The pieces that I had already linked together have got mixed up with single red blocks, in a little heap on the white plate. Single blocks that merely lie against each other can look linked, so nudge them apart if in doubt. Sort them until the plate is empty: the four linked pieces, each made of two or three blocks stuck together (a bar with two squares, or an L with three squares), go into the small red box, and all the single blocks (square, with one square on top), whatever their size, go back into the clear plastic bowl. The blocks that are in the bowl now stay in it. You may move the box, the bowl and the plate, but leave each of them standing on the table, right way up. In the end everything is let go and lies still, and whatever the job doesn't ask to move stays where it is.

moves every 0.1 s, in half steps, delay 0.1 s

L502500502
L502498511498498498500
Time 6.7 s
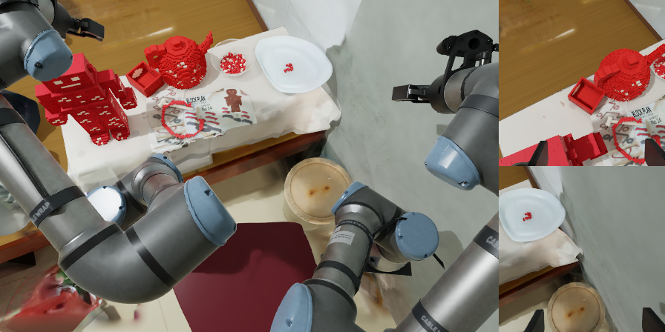C569 R596654352504587550600500492087 L403658396504588548600500491088

L505496524495496493500
L510494543492494490500
L516494562489492485500
L524496582485490483500
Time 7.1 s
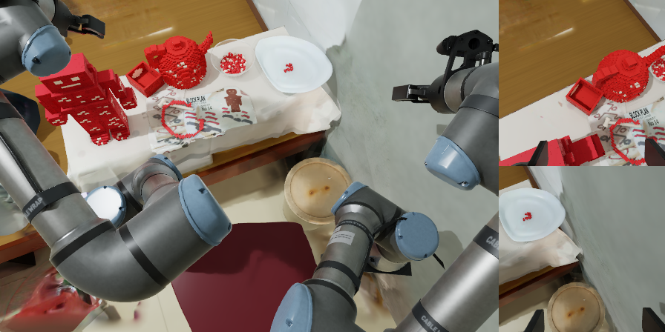C569 R596654352504587550600500492087 L404658399506589546600496493088

L536502605482488480500
L550510627480484480500
L568520647476482479500
L591536664471480480500
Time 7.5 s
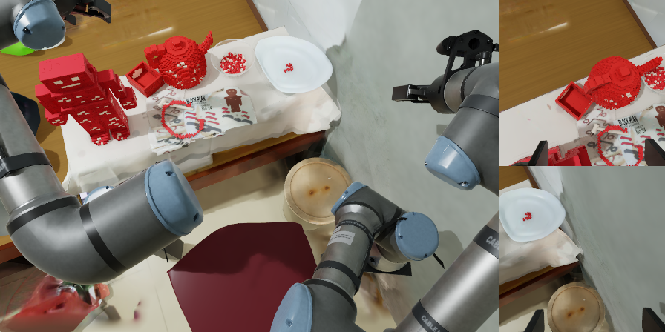C569 R596654352504587550600500492087 L409658412512591539599487499088

L617554677469478481500
L646574687467476483500
L621562645476482489500
L647580649473480490500
